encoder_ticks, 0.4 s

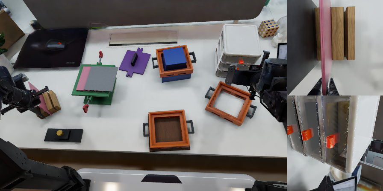R joints 1 80 48 2 7 -85, 423 -323 156, 84 -11 -53, 52 -7 85, 0. L joints 35 87 71 -52 1 2, 286 510 124, 28 19 -94, 55 -83 0, 3. Camera -11 -9 742, 48 12 -87, 6 -99 -11
2054,2958,2590,2067,2126,1076,0,2451,3039,2859,1456,2062,2071,3

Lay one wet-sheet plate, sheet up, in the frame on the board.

2058,2958,2590,2067,2133,1077,16,2451,3038,2855,1460,2062,2070,15
